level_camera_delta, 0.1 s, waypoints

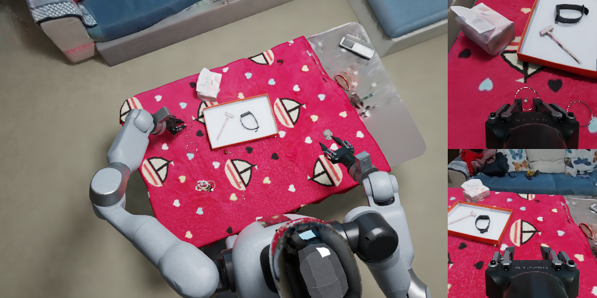R 382 1272 328, -33 65 69, 89 -3 46, 49. L -178 1454 447, 45 86 26, 50 0 -87, 21. Camera 1479, 0 97 23, 100 0 0

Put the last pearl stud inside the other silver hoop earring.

R423574527478511494469 L469446439499488500502
